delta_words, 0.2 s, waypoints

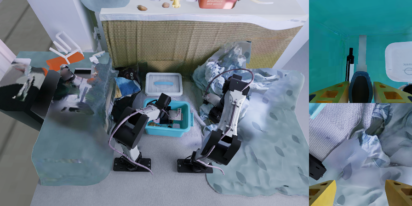R 312 774 385, 1 100 1, 72 -1 69, 54. L 104 954 456, 52 84 17, -7 24 -97, 24. Camera 994, 0 86 51, 100 0 0

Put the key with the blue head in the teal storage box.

R right 0 tipaway 0 close 1 L left 6 down 8 near 7 tipnear 2 ccw 1 tipleft 1 close 4
